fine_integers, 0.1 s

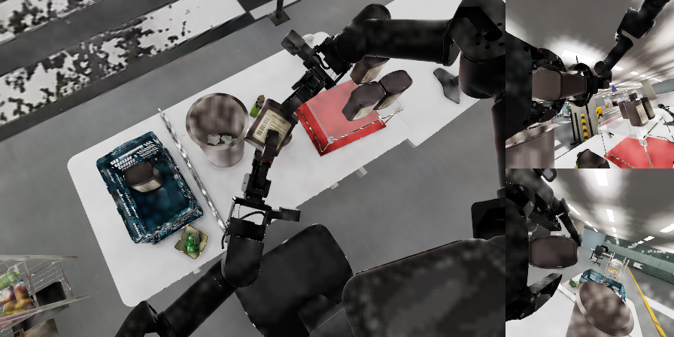R 445 -107 348, -25 96 -11, 36 -1 -93, 97. L 426 -82 341, 64 -72 25, 35 -1 -94, 65. Camera 208 104 956, 25 -16 -95, -54 -84 0
44494,-10667,34802,-16017,-4985,-781,9660,42590,-8205,34082,-3661,15302,-17820,6497

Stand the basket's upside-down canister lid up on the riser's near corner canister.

44221,-10138,34790,-16022,-5009,-777,9263,42593,-8198,34078,-3674,15314,-17814,4966
